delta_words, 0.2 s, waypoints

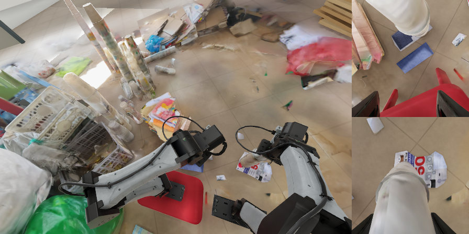R 313 659 154, 14 97 22, 83 1 -56, 49. L 1 563 152, 8 96 28, 67 15 -73, 55. Camera 964, -14 86 49, 99 16 0

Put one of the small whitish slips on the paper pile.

R up 1 away 1 ccw 1 close 19 L right 19 down 27 near 17 tipnear 1 cw 3 tipleft 2 close 1
